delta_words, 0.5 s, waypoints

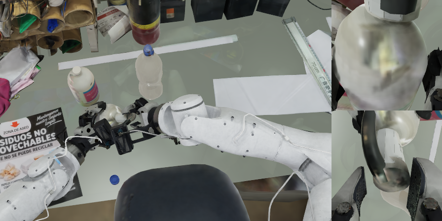R -93 1035 416, -63 72 31, -30 -58 76, 38. L -166 1106 449, 54 26 80, 50 67 -55, 76. Camera 1230, 0 92 39, 100 0 0

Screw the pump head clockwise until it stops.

R right 5 up 5 near 5 tipaway 0 close 7 L right 5 up 3 near 1 tipaway 0 close 41
